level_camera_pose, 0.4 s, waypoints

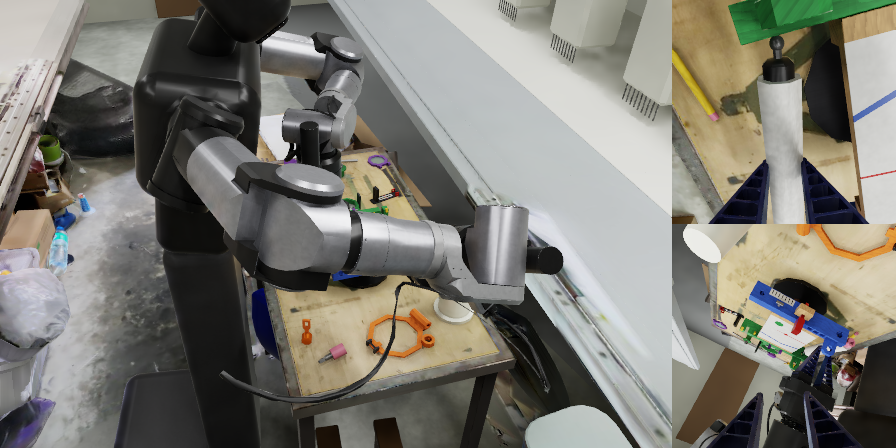R 142 662 756, -16 68 72, -75 39 -53, 30. L -33 812 961, 1 100 0, 100 -1 7, 24. Camera 905, 0 62 79, 100 0 0
R536666439484568572425539447030 L492703490501600500600499507024

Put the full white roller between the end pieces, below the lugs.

R536666439484568571425539447030 L492702491501600500600499508000
